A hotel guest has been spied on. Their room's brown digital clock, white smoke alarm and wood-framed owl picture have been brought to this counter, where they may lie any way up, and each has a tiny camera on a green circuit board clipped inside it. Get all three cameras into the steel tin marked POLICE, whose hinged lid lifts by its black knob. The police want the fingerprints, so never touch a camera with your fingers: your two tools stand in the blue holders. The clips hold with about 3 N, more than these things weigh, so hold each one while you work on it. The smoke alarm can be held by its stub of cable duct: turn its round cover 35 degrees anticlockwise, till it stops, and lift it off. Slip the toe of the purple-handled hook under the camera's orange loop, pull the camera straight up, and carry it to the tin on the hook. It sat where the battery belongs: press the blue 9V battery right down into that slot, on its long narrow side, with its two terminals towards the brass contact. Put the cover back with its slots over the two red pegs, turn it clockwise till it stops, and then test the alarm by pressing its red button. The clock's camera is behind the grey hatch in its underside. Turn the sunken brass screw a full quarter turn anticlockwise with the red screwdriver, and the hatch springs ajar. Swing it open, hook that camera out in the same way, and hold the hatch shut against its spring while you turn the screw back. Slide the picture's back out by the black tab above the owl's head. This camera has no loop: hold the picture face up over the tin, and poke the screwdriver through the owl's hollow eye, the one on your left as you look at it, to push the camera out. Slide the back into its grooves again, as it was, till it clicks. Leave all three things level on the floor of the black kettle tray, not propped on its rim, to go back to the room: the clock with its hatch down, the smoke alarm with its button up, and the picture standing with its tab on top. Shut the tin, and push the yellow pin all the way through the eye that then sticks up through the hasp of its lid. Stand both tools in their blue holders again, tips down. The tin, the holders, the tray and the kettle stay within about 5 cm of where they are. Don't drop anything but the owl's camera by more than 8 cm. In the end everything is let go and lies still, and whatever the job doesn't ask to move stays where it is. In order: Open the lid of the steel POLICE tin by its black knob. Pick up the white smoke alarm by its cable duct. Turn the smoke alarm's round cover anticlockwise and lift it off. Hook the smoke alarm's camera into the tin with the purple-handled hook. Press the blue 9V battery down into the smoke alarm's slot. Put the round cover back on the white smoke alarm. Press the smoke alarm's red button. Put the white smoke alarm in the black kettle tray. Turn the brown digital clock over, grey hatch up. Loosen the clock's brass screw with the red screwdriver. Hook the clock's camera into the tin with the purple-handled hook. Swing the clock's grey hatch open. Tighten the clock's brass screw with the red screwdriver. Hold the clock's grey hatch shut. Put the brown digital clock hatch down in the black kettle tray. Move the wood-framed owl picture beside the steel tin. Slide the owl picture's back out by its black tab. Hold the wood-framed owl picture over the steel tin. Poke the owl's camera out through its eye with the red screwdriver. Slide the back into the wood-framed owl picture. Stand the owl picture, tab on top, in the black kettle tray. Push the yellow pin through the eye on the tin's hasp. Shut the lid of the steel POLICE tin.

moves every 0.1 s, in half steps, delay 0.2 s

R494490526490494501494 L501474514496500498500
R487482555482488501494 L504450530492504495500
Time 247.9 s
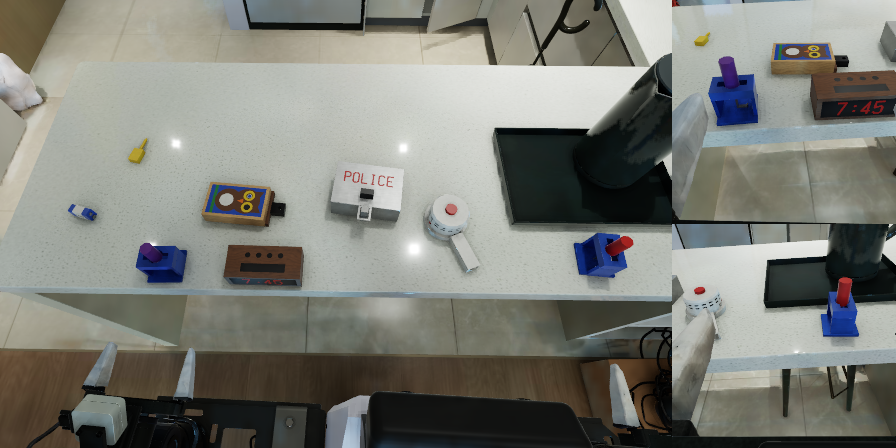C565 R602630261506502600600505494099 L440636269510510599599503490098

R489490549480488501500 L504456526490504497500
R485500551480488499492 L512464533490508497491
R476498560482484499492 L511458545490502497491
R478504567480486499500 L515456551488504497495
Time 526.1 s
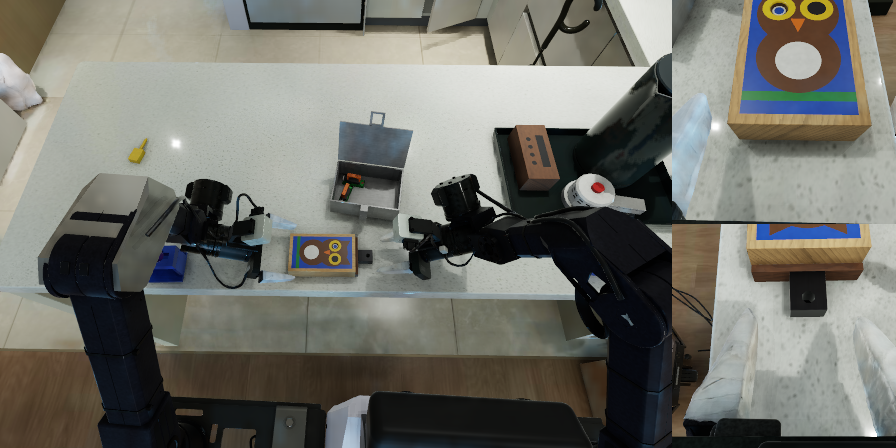C565 R521670314418558502503501600051 L481669316589545498498501400094

R486506505 L514504499498498502500
R476512505502498502500 L524508501496496502500
R474516506 L530508496498498500500
R480516505 L526508494500498502500
R484512505 L522508495
R486510503 L520506495
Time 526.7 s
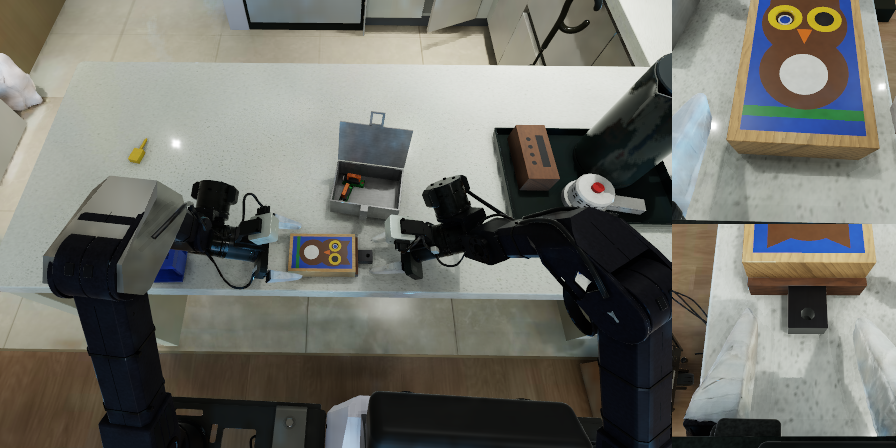C565 R517672315418557501501500600051 L485670316590545501502498400094

R486510501 L518508497
R486510501 L518510497
R486510503 L518510497
R492506502 L514510495
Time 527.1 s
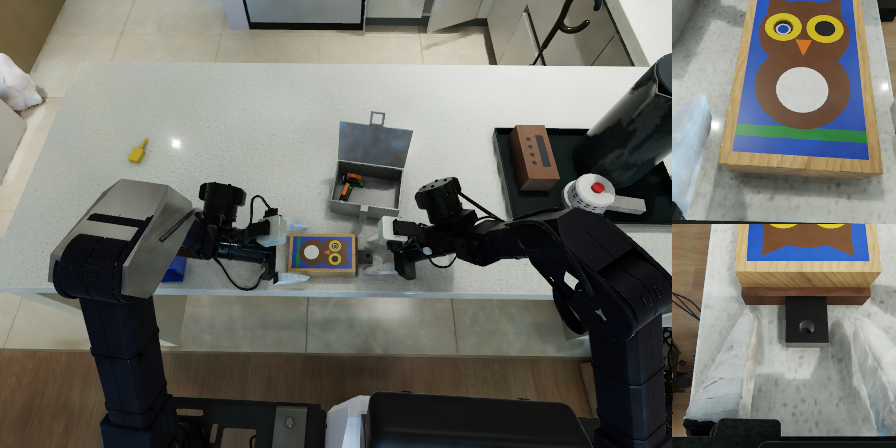C565 R514674315418557501501500600051 L488670316589545502502500400094

R496504502500500500460 L508508496498502500460
R498502502500500500460 L506506498498502500460
R500502502500500500464 L504506498498502500460
R500502500500500500477 L504506498498500500460
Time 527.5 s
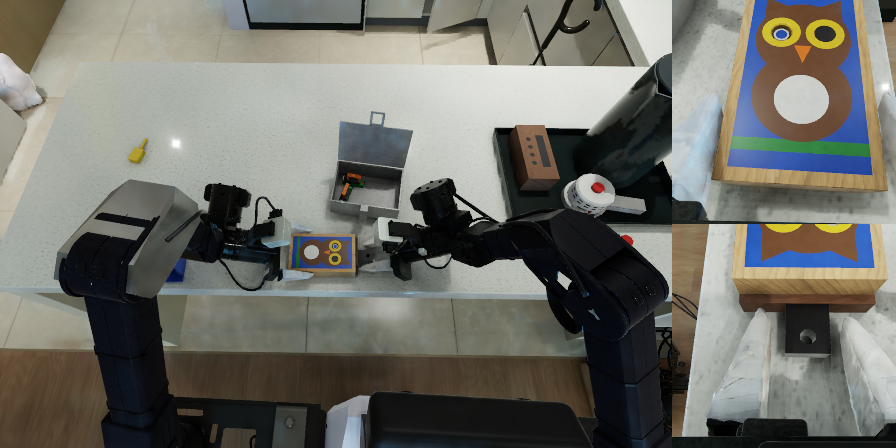C565 R513675316418557501501500600024 L489671316590545501502500400077

R500502502500502500477 L504506498498500502460
R500502500500502500477 L504504498498502500460
L504504498
L504506496
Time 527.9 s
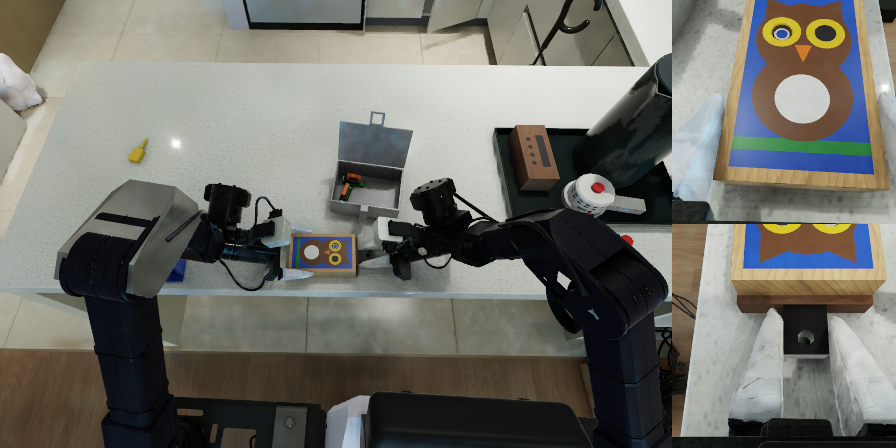C565 R513675316418557501501500600024 L489671316590544501502499400077

L502506498
L504504496
L504504496
L504504498
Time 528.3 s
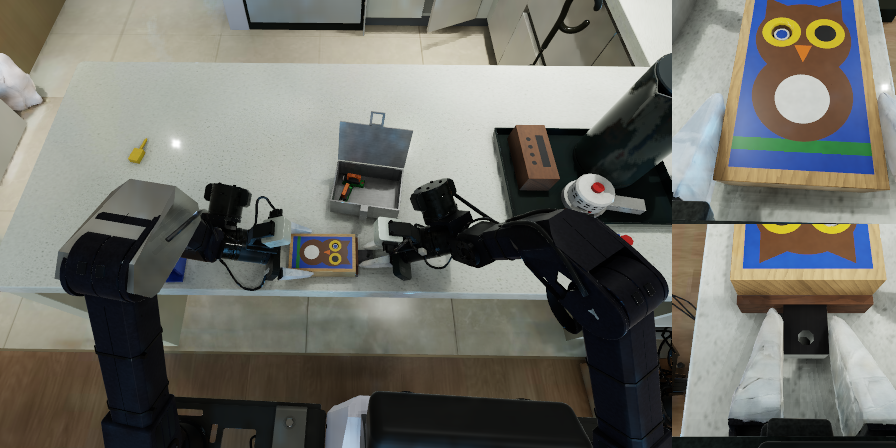C565 R513675316418557502502500600024 L489671316590544501501500400077

L504504498
L504504496
L502504496
L502504498
L504504498
L504504498
L504504498
R510500501 L504504498
R520500503 L504504496
R534500504 L502504496
R544500501 L502504498
R562500502 L498504500
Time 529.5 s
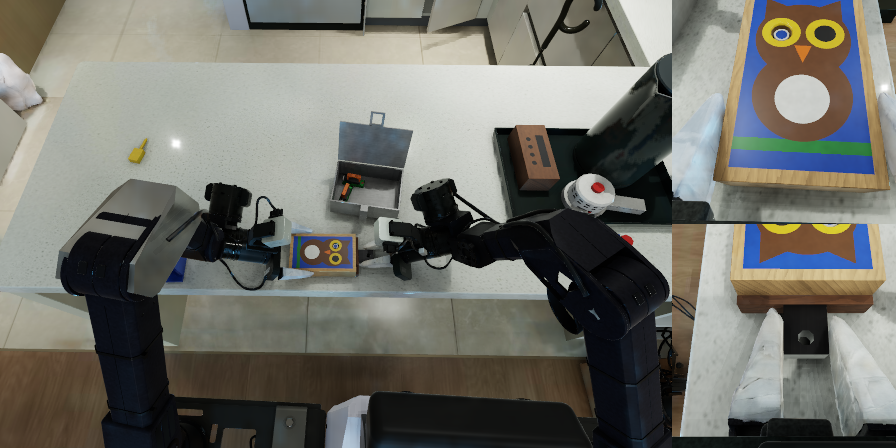C565 R514675316417556502501499600024 L490671316590544500500500400077

R576500503 L494504500
R580500501 L494502500
R578500499 L496502500
R576500499 L496502500
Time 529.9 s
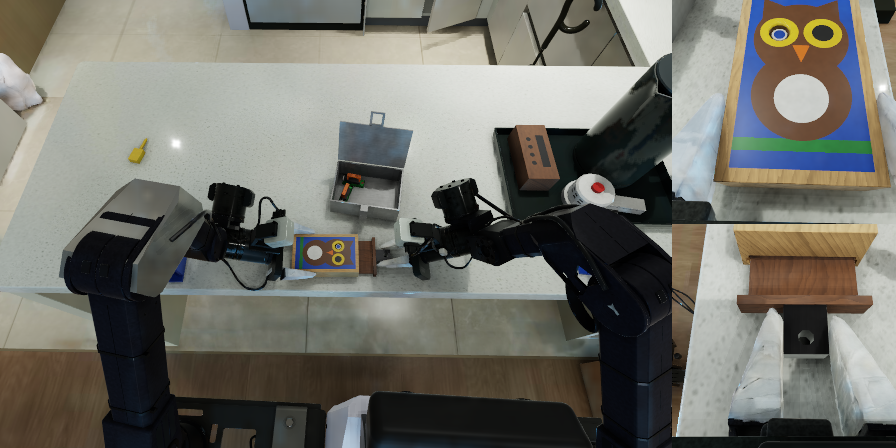C565 R525675316417556502501498600024 L491671316590544500500500400076

R572500500 L496502500
R550500499 L496502500
R542500499 L496502500
R540498500
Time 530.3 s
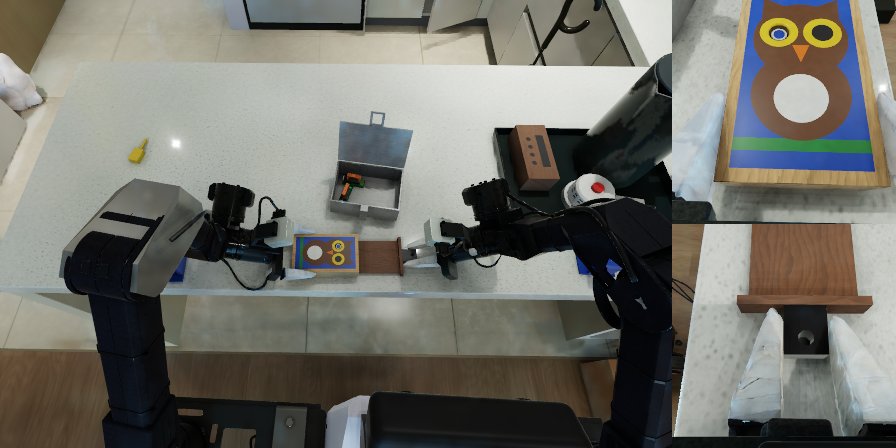C565 R535675316417556502501498600024 L490671316590544500500500400076

R542500499
R532500498
R528498498
R528498498
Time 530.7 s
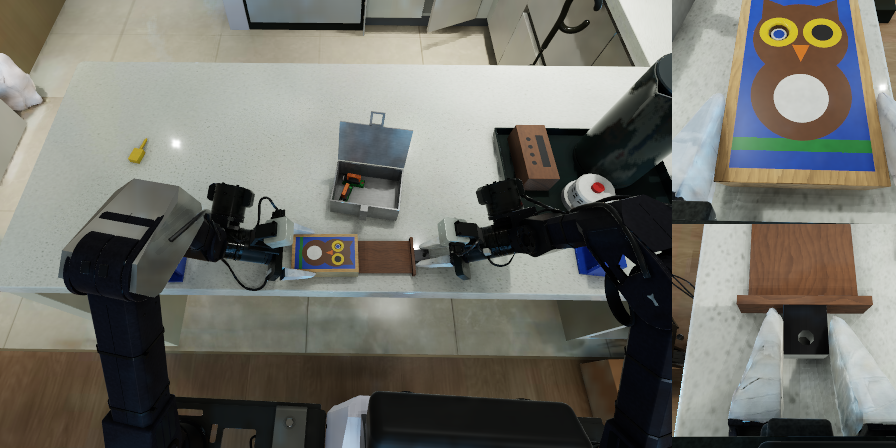C565 R541675316417556502501498600024 L490671316590544500500499400076

R528500498
R526500498
R526498498
R524500499
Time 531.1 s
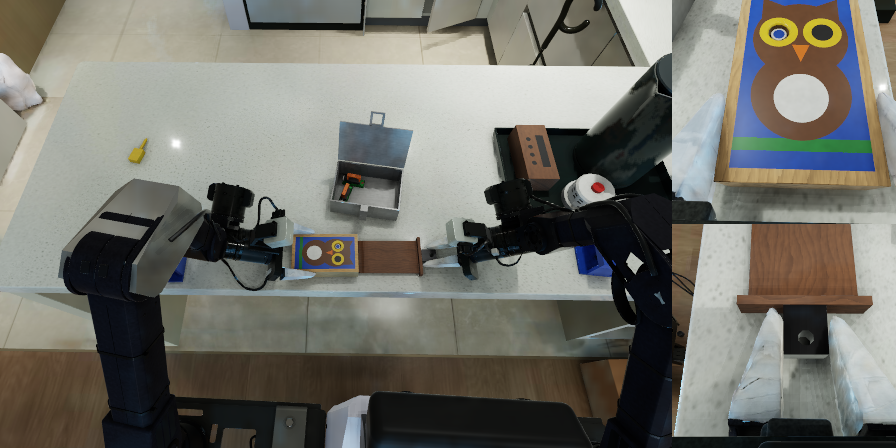C565 R544675316417556502501498600024 L490671316590544500500499400076

R518500499
R512498499
R510498499
R510500499
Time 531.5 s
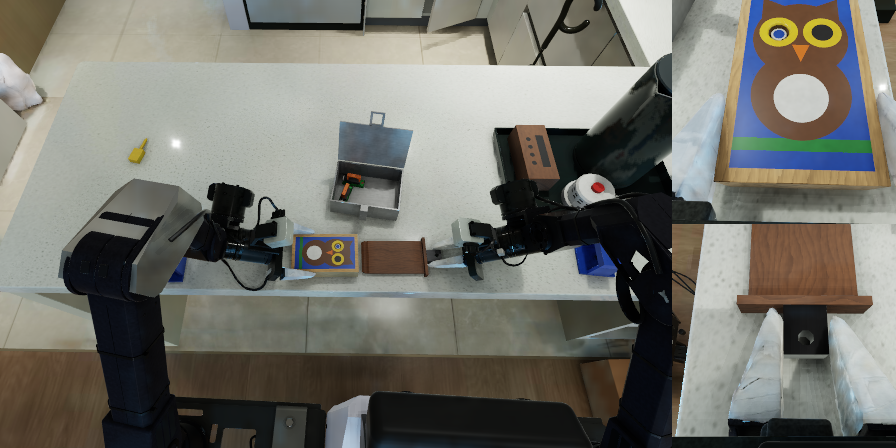C565 R546675315417556502501498600024 L490671316590544500500499400076

R510498499
R510498499
R508498500
hold
hold
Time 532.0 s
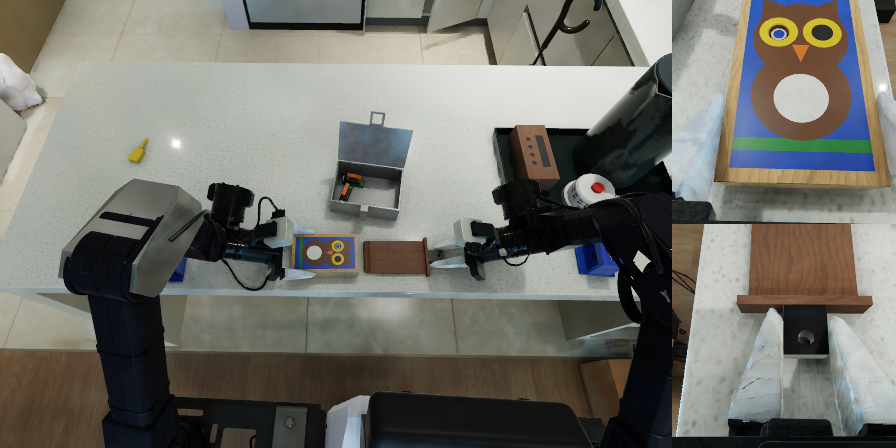C565 R547675315417556502502499600024 L490671316590544500500499400076

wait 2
R500500500500500500522
R500500500500500500522
R498500500500500500518
hold
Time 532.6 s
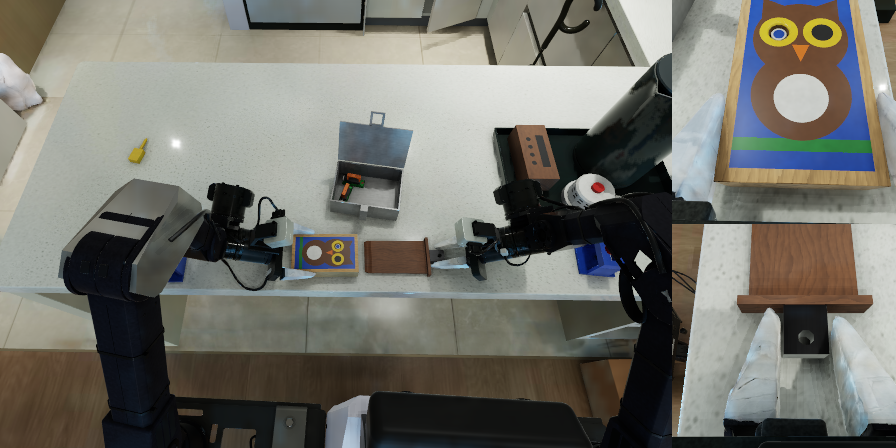C565 R548675315418557502502499600034 L490671316590544500500499400076

hold
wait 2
R524482499500502500500
R548464499498504500500
R548462505500506500500
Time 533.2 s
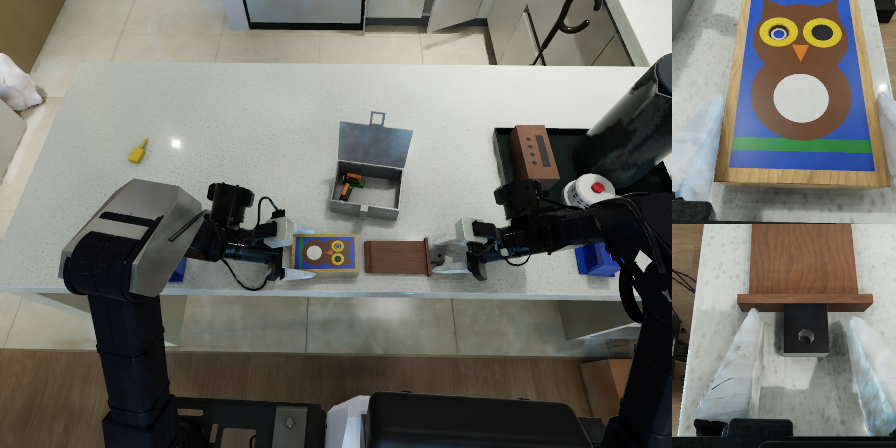C565 R548675315418557502502500600044 L490671316590544500500499400076

R545454509498518498500
R544446505494530496500
R534456502498524498500
R536464502498524498500
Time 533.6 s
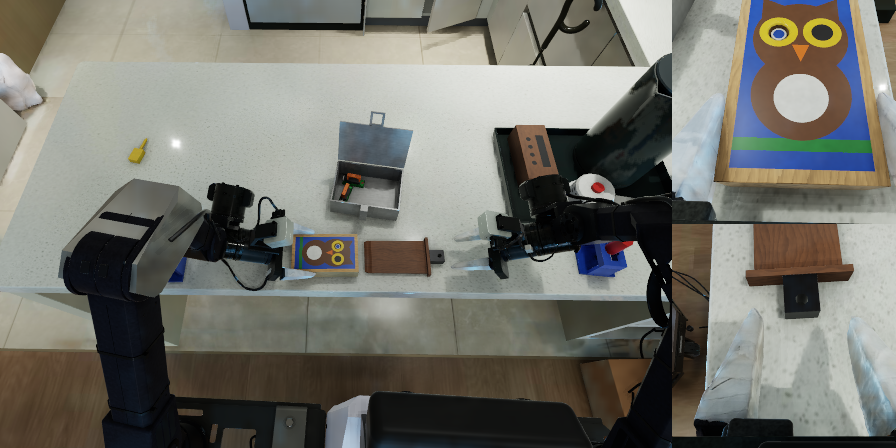C565 R558666315419559509514504599044 L490671316590544500500499400076

R540470502492532497500
R550466503494538494500
R548468503496538494500
R548478501494538494500 L498474500
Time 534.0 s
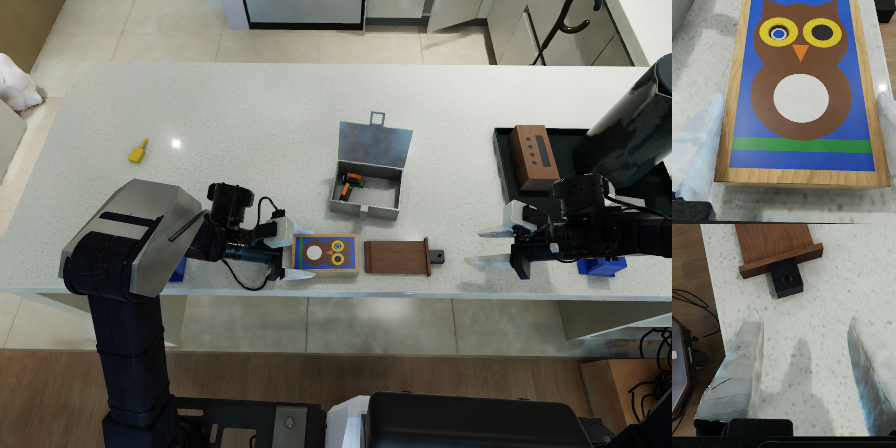C565 R564661315423561520531508595044 L490671316590544500500499400076

R550482501494538494500 L498444500
R548482501494536494500 L504418504504498500490
R546482501494536496500 L513398513514500495490
R530486500498524498500 L515414515518504493490
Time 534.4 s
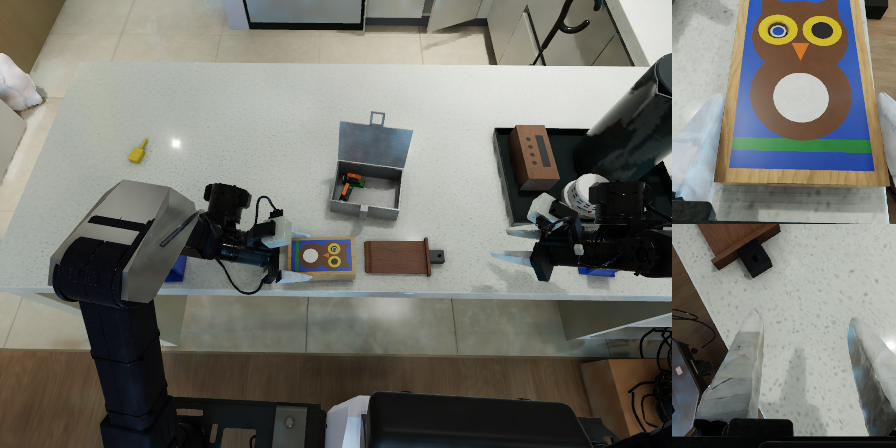C565 R575657316435567537558512581044 L488668314587549499504491400076

R530488500498524496500 L523416519516500495490
R538488502494530496500 L531414520512494499490
R530486502498522496500 L531418514518500497490
R532486502496524496500 L542424523520494503490
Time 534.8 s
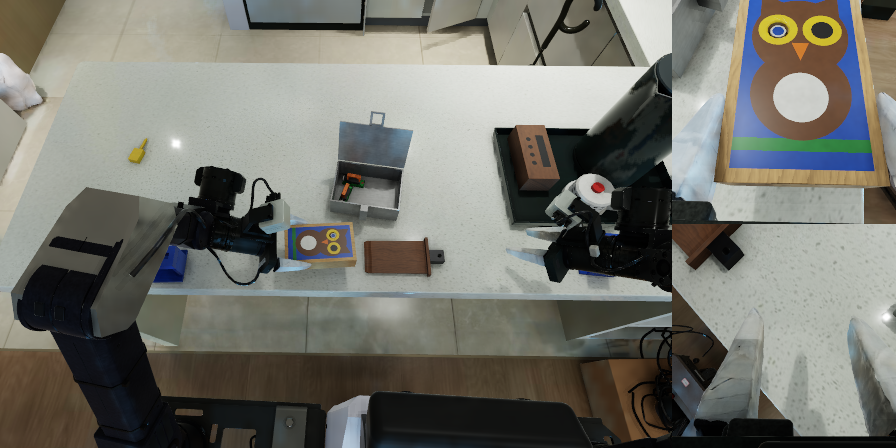C565 R581655316443569545571514569044 L489658316586552503508492401076

R540486500492532497500 L554432535517484509490
R530488500496522498500 L552436523520494503490
R530486498498522496500 L556438525522494503490
R540488500492534497500 L560448534519482511490
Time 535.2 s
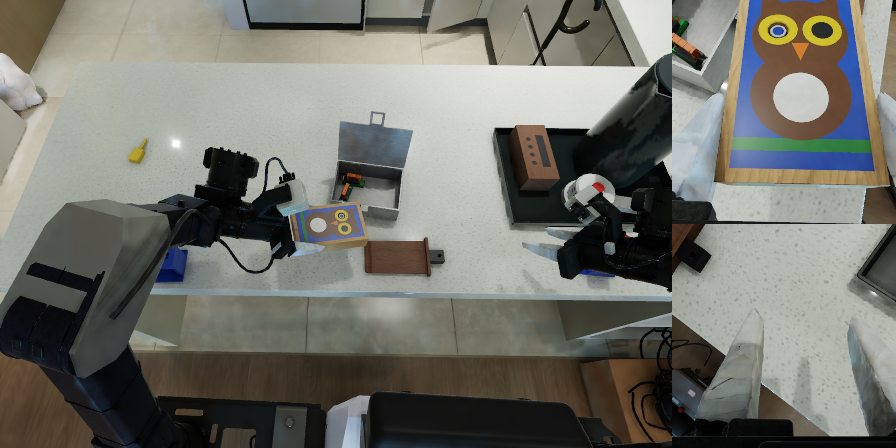C565 R588652316455572552583513554044 L495649321579559515520499402076

R548482499492538495500 L575450539523482513490
R548480499494536494500 L580452537523484511490
R548480501494538494500 L578468537519482511490
R548478503494538494500 L580482535517482511490
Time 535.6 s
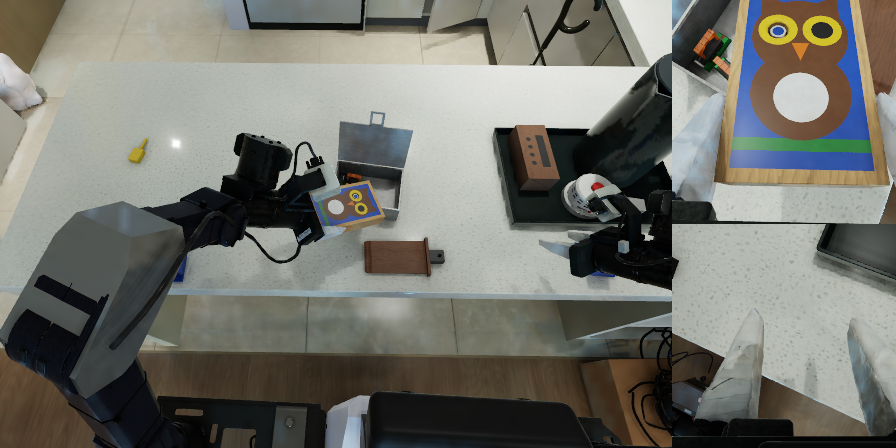C565 R595652315469577555593514534044 L501647328566568531536508407076

R548478503494536496500 L580488535517482513490
R548478503494538496500 L582490535517482513490
R550480501492538495500 L565480520512492501490
R548480501492536495500 L546470505507504492490
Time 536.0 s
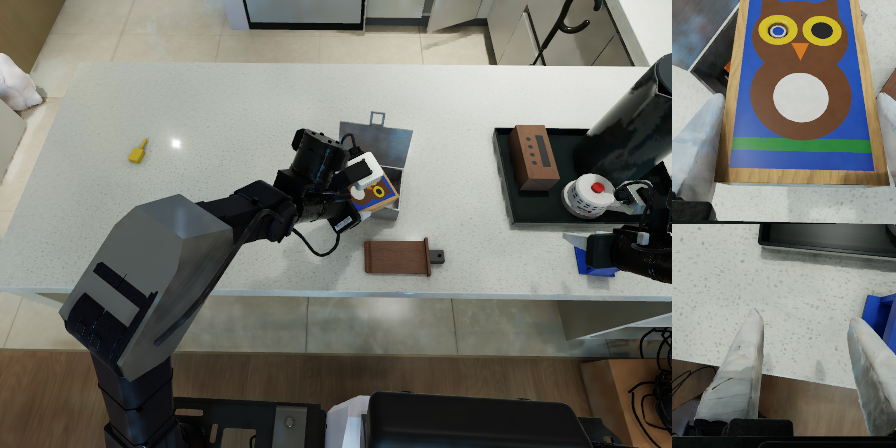C565 R605649315487582556599512507044 L511650336546575548551521417076

R548482503494538494500 L528464500507508490490
R548486503494538494500 L524464501507508490490
R544496501492534497500 L524464501507506488490
R538504502492530497500 L524464501507506488490
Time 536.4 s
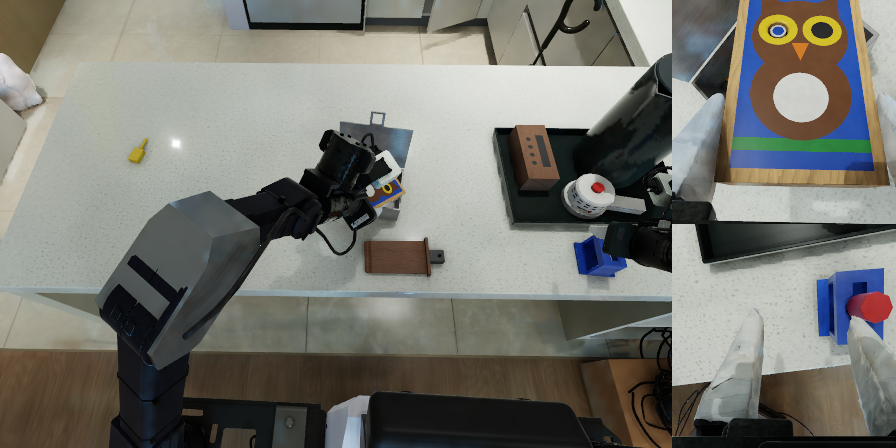C565 R616645315507585552597506476044 L514651338541576550554525419076

R530508502494524496500 L522468501507506490490
R524508501496518498500 L516476499506504494490
R520508501498514500500 L506490498
R518508501498514498500
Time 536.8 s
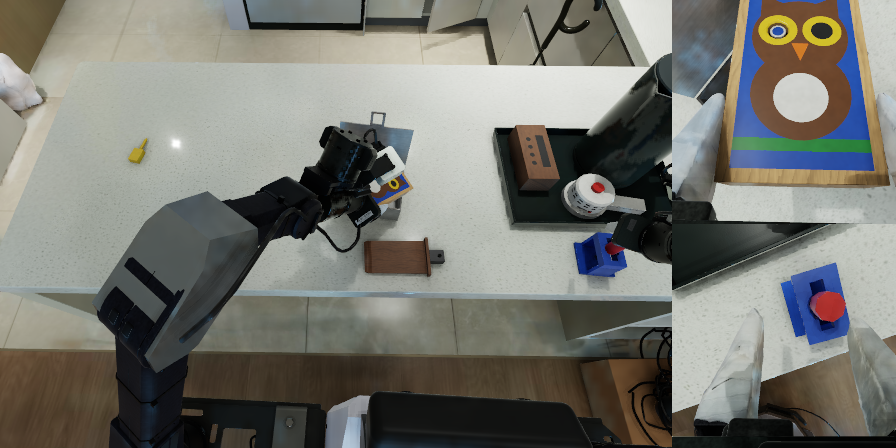C565 R621646315517587546592503460044 L517648338546573551553524419076

R516508501498512498500
R514506503498510500500
R516506503498512500500
R514504501498510498500
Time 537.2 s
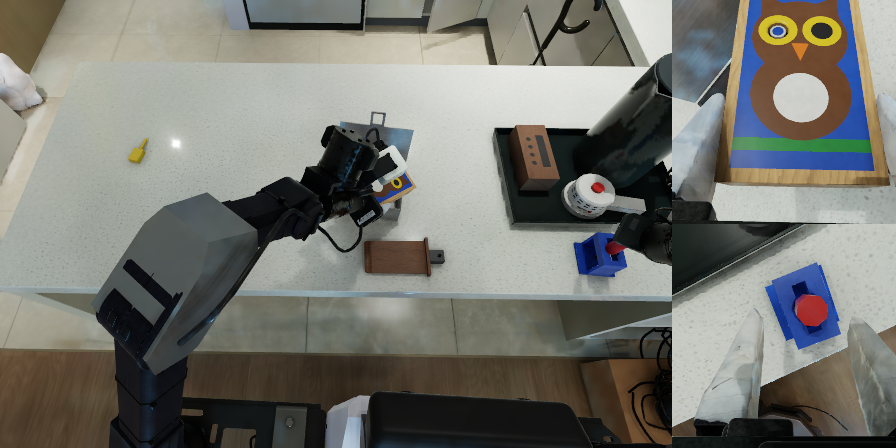C565 R625648315522588542588501452044 L518647338546572551552525418076

R508504502
hold
hold
hold
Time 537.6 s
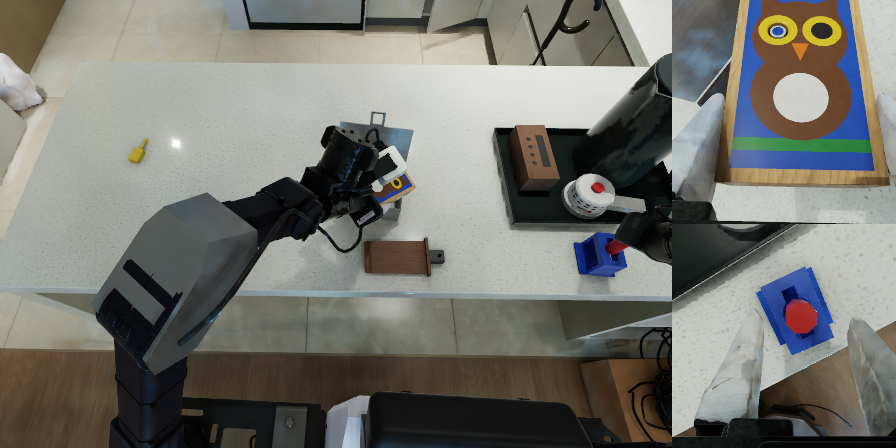C565 R626649315524588541586500449044 L518647338546572551552524418076

hold
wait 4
R500516500
R498528502
R498528500
